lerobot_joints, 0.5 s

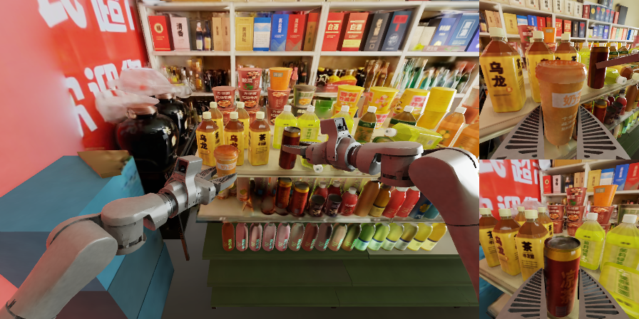R joints -62 -33 5 -131 48 -63 0, 522 -160 119, 85 40 -34, 42 -91 -1, 60. L joints 86 33 1 -144 -37 44 1, 422 80 69, 84 -48 -26, -50 -87 -1, 62. Base. Camera -97 28 446, 85 1 -53, 1 -100 0
{"right_j1.pos": -62.2, "right_j2.pos": -33.5, "right_j3.pos": 4.9, "right_j4.pos": -131.0, "right_j5.pos": 47.7, "right_j6.pos": -62.7, "right_j7.pos": -0.5, "right_grip.pos": 50, "left_j1.pos": 86.4, "left_j2.pos": 33.4, "left_j3.pos": 0.5, "left_j4.pos": -144.2, "left_j5.pos": -36.7, "left_j6.pos": 43.9, "left_j7.pos": 1.2, "left_grip.pos": 52, "forward.pos": 0.0, "left.pos": 0.0, "turn_left.pos": 0.0}

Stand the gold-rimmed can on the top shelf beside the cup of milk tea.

{"right_j1.pos": -50.5, "right_j2.pos": -36.7, "right_j3.pos": -5.1, "right_j4.pos": -113.7, "right_j5.pos": 43.2, "right_j6.pos": -54.9, "right_j7.pos": 9.1, "right_grip.pos": 44, "left_j1.pos": 86.4, "left_j2.pos": 33.4, "left_j3.pos": 0.5, "left_j4.pos": -144.2, "left_j5.pos": -36.7, "left_j6.pos": 43.9, "left_j7.pos": 1.2, "left_grip.pos": 51, "forward.pos": -0.1, "left.pos": -0.1, "turn_left.pos": 0.0}
